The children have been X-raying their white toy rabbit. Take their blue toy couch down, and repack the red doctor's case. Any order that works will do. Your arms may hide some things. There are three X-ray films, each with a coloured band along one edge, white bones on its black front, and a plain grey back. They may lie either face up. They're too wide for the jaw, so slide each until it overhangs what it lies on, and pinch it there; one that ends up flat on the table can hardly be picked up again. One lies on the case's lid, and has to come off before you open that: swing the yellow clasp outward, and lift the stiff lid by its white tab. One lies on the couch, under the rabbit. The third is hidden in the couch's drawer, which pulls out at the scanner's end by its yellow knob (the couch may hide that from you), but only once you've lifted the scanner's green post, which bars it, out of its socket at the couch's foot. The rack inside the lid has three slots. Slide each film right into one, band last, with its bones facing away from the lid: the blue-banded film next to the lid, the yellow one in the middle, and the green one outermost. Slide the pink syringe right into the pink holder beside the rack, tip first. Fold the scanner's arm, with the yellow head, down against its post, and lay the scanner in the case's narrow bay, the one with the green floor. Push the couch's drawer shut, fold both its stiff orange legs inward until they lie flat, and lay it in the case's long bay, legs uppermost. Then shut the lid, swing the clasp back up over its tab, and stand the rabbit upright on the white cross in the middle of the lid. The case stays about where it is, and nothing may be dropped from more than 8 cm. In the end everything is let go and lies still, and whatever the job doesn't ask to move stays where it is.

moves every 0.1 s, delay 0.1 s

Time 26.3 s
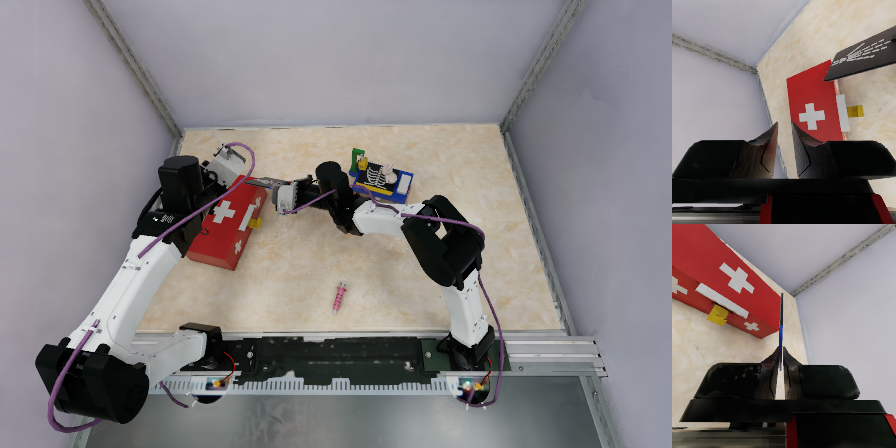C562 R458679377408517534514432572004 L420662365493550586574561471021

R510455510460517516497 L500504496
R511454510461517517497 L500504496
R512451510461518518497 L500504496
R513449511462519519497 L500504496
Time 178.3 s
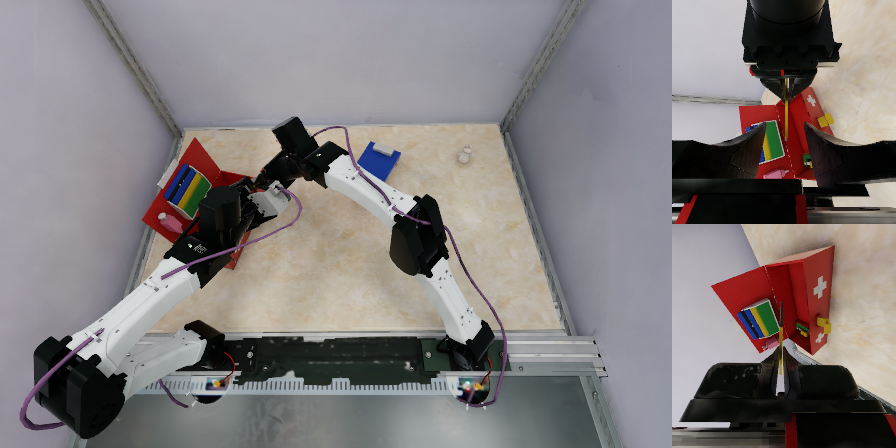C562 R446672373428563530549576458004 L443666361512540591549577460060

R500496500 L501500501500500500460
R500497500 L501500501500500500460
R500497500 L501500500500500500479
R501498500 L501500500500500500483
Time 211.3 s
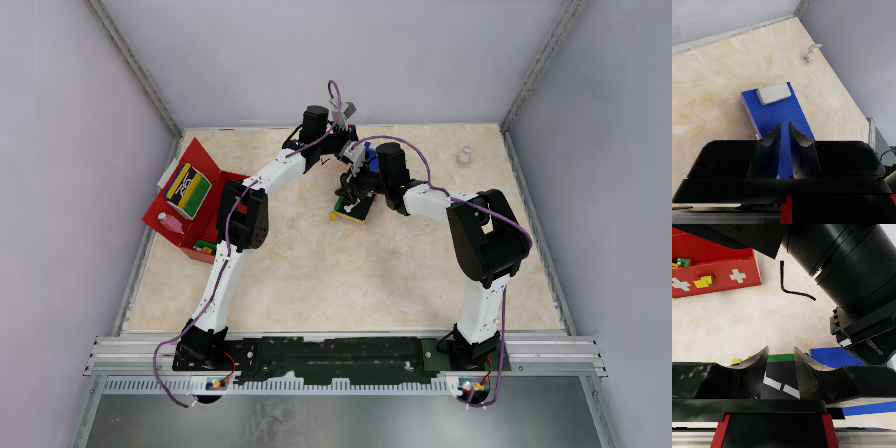C562 R498693385418538543547502588040 L521693415585534540552446434011

R500498501 L499495500
R500498501 L499495500
R500498501 L499496500
L499495500
L499496500
L499496500
R501505502500499500460 L493506501499497500489
R501511503499498500460 L488518501498493501489
R500514503499497499475 L485524501498491501495
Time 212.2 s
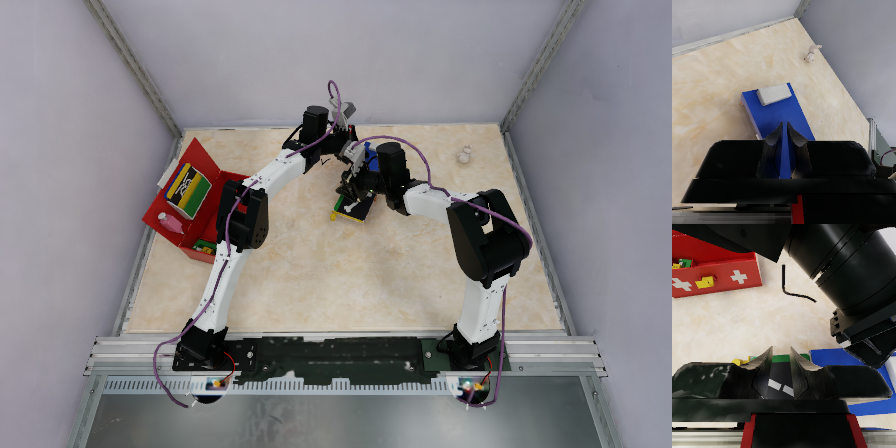C562 R498692385417537542546501589013 L520694415585534540553446434003

R500518502498497499500 L485522502499491501500
R499520499498497499500 L488517503500493501500
R499519499499497499500 L489522502499495501500
R501524495498497499500 L490522501498496502500
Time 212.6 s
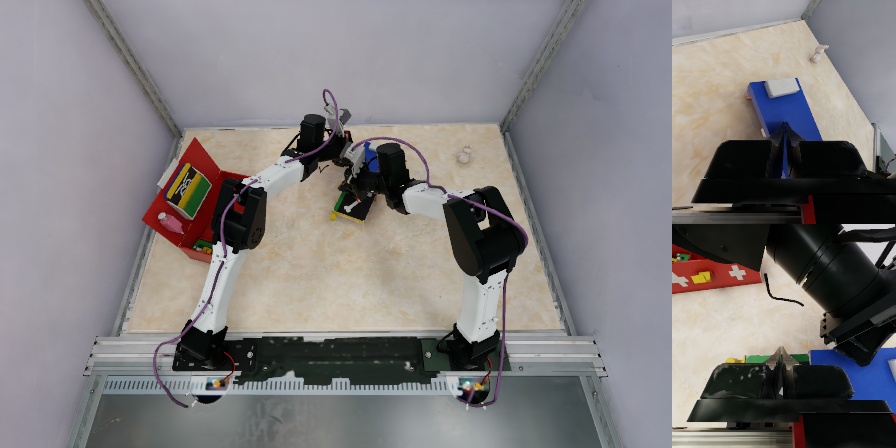C562 R498695386416537540544501590000 L518697415583532545555446436000

R503532491496497498500 L491522500496497503500
R504533490495498498500 L491522499495497504500
R504534489495499498500 L491522499495498504500
R504533489495499498500 L491522499495498504500
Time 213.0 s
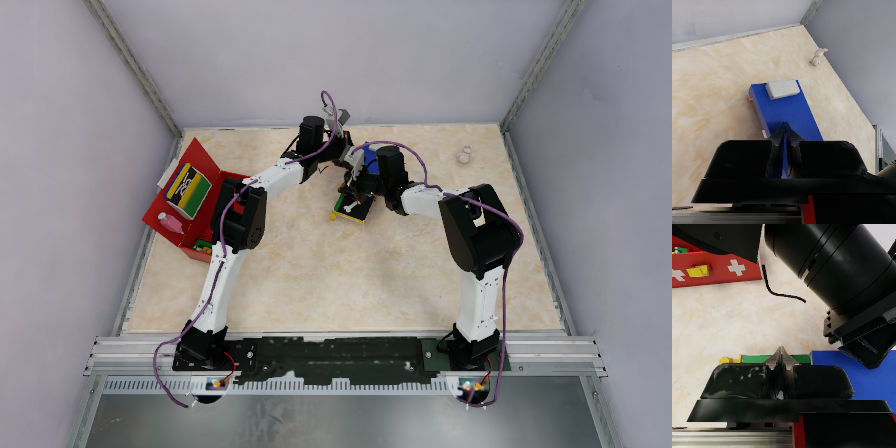C562 R498699386415537539542500591000 L518697416583530546555447436000

R504533489495500498500 L491522498495498504500
R505532489494500498500 L491522498495498504500
R506532488493500497500 L491522498495498504500
R510525486493501497500 L491522498495498504500
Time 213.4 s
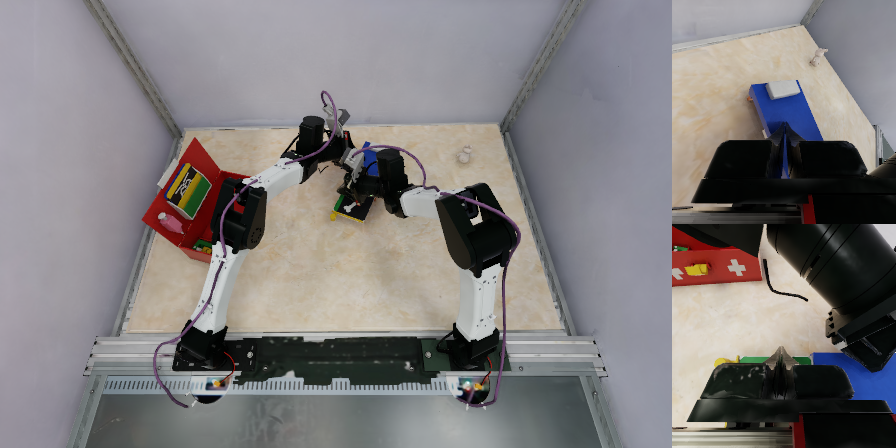C562 R497700387414534539541498591000 L518697416583530547555447436000

R515518484494501497500 L491522498495498504500
R519518482494501497500 L492522498495498504500
R522519481493501496500 L492521498494498504500
R523520480492501496500 L493521497494498504500
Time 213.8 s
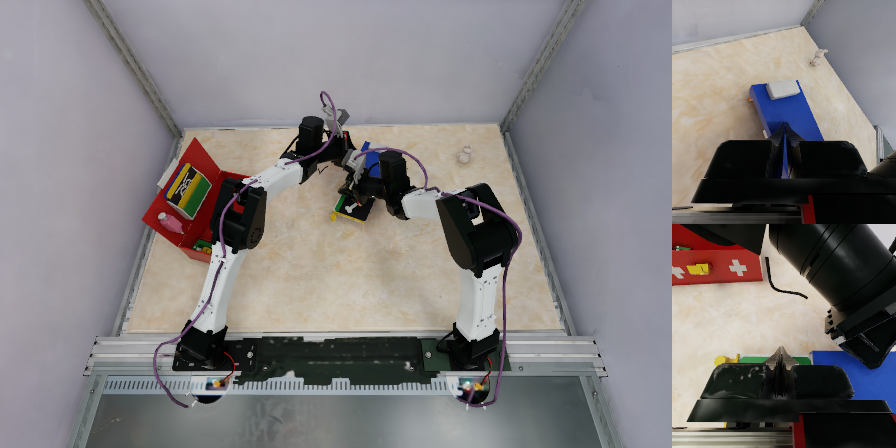C562 R499699386414532539540497592000 L518697416583529547555447436000

R522520480492501496500 L493521497494498504500
R522520479492501496500 L494521497494498504500
R522520478492501496500 L494521497494499504500
R518520480491501496500 L494521497494499504500
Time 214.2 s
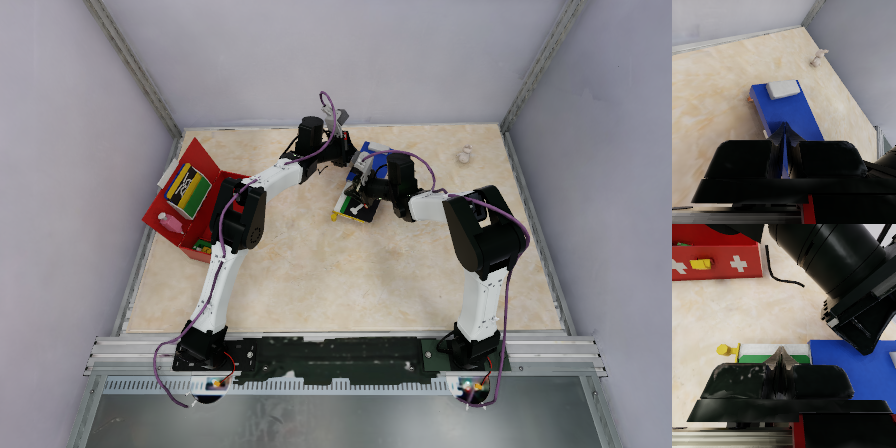C562 R503699385414532539540497591000 L518697416583529547556447436000

R514521482491501496500 L494521497494499504500
R510521484491501496500 L494521497494499504500
R509521484491501496500 L494521497494499504500
R506504487491501496500 L495509498494499504500
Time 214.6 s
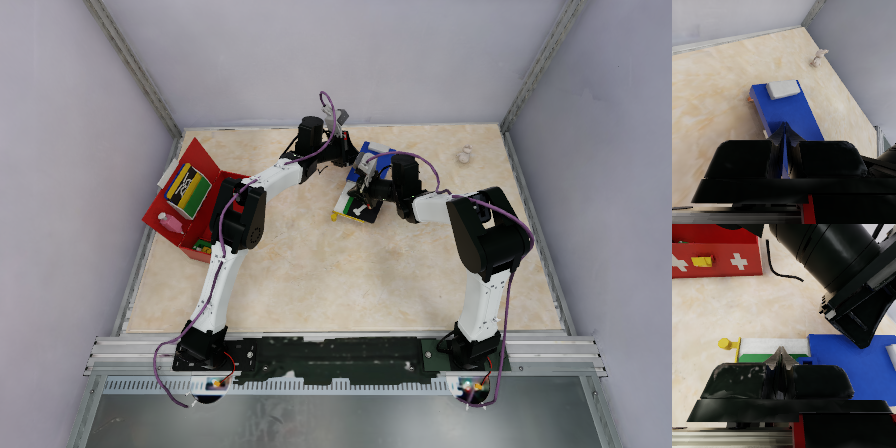C562 R505699384414532539540496591000 L518697416583529547556447436000

R504487490492501496500 L497497500495499504500
R507474488488502499500 L497489500495499504500
R509462488487503502500 L499482500496499503500
R522471476479506510500 L500483500
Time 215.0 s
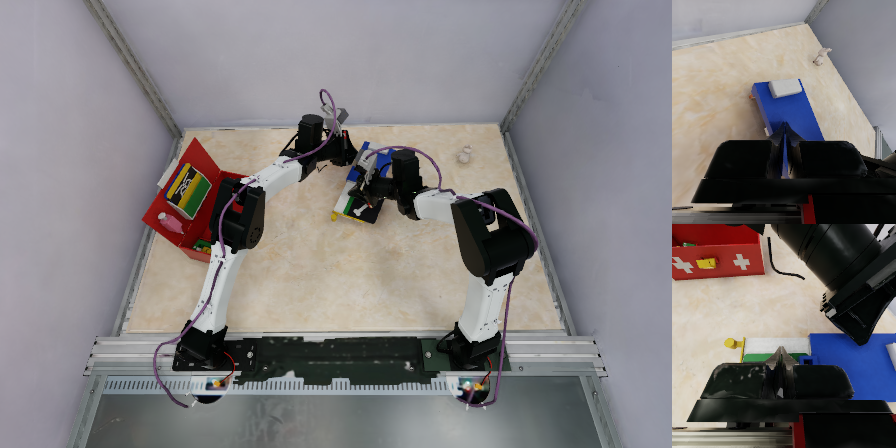C562 R506695383414535538540500591000 L517697416581534547558446439000

R534487464470508517500 L502483500
R542502456463510522500 L505483499502502498500
R543509452459510524500 L508483498504503498500
R537505457460508526500 L508483498504503498500
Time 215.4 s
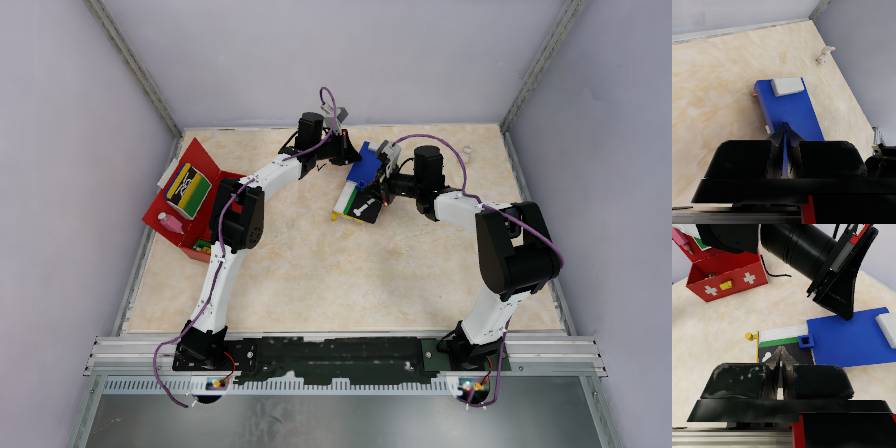C562 R517689377414531540548525584000 L516697416580536547559446441000

R532496461462507528500 L507483499504503498500
R530500468462507528500 L507483499504503498500
R528509472459506528500 L507483499504503498500
R525515479459505528500 L507483499504503498500
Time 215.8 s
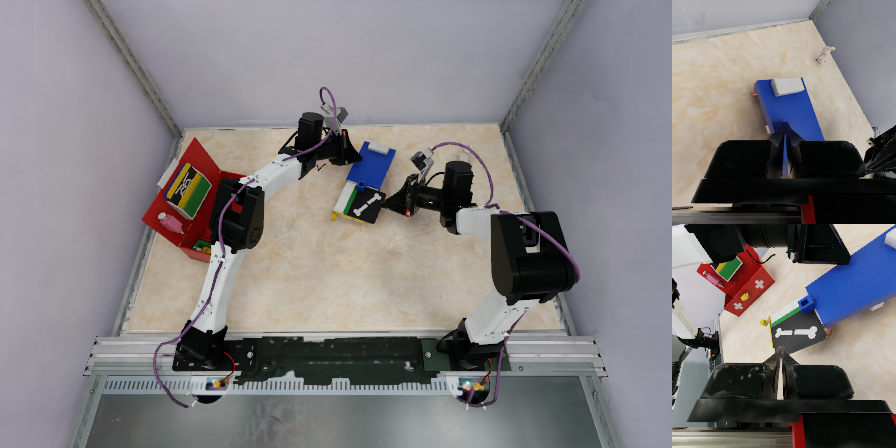C562 R530690369412523541546562563000 L516697416580536547559446441000

R523522484458503528500 L507483499504503498500
R521525493459502528500 L507483499504503498500
R520521502462502527500 L507484499504503498500
R515518505465501526500 L507484499504503497500
